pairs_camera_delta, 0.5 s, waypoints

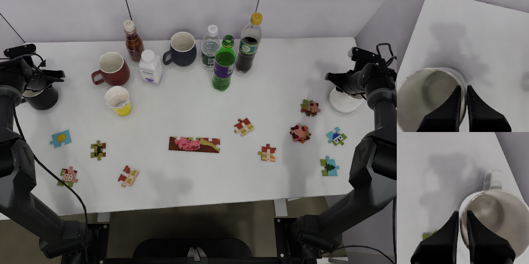R 448 -145 888, 12 -8 99, 94 33 -9, 10. L -465 -152 873, -15 -7 99, 95 -28 13, 8. Camera 848, 2 -35 -94

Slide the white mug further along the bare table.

R: position x=+4 y=-36 z=-11 rotation rx=-0.7 ry=-0.2 rz=-0.6 grip=-10 | L: position x=+0 y=+0 z=+0 grip=-7
